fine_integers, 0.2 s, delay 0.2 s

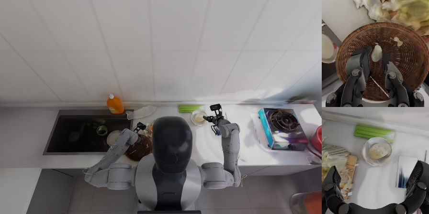R 459 -352 292, 78 20 -59, 24 -97 -2, 121. L 340 199 110, 29 -18 -94, -54 -84 0, 16. Camera -147 36 1379, 53 -1 -85, -1 -100 0
45868,-35228,29194,-26735,-3071,-13570,12060,33988,19867,10966,28849,-8464,5076,1604

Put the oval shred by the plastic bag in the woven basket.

45868,-35228,29195,-26736,-3071,-13571,12060,30771,19213,3166,28533,-9861,4210,147
